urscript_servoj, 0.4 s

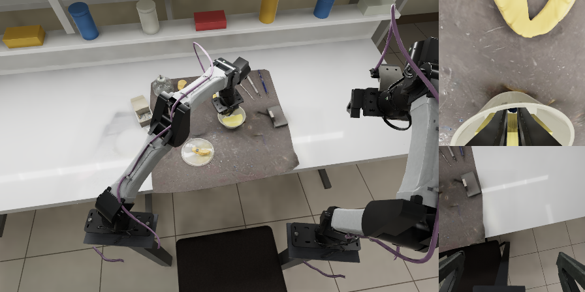R joints -14 74 91 -80 -6 -12, 270 -360 317, 46 -1 -89, -1 -100 0, 90. L joints -35 159 150 -75 0 -66, 445 1 28, 8 -7 -99, 52 -85 10, 9. Camera -176 5 872, 49 2 -87, 6 -100 1
servoj([-0.2396, 1.2982, 1.5888, -1.3962, -0.1015, -0.2096]) # right
rq_move(0) # right
servoj([-0.6067, 2.7669, 2.6171, -1.3132, 0.0084, -1.1588]) # left
rq_move(229) # left

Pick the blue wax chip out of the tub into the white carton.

servoj([-0.0936, 1.2958, 1.5174, -1.3786, -0.0892, -0.1998]) # right
rq_move(20) # right
servoj([-0.6062, 2.7388, 2.6417, -1.3554, 0.0090, -1.1583]) # left
rq_move(241) # left
